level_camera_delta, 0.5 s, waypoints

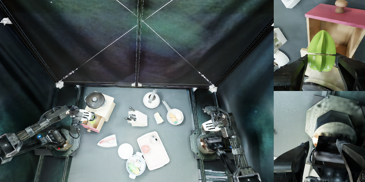R 446 1056 245, -12 99 -12, 97 14 19, 50. L -260 1086 347, 42 90 9, -89 39 25, 45. Camera 1227, 2 90 44, 100 -2 0

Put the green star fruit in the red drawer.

R500500500501500500499 L508561506499500501489
